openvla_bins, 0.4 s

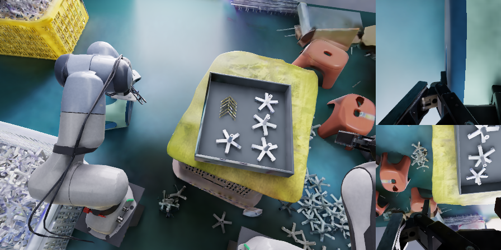R 449 47 575, 16 -5 99, -95 -29 14, 88. L -370 -159 1328, -17 42 89, -98 -11 -14, 47. Camera 1322, 1 -42 -91

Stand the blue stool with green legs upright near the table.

128 128 128 128 128 128 254 129 122 114 128 128 128 17
